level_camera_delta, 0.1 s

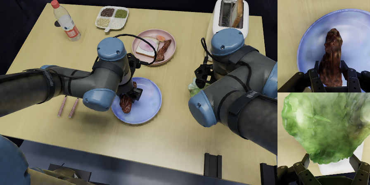R 267 681 300, 28 95 -10, 36 -1 93, 85. L -113 712 342, 0 100 0, 95 0 -32, 49. Camera 750, -8 89 46, 100 9 0

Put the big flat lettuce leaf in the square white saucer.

R563503498500500500492 L501513500500500500480
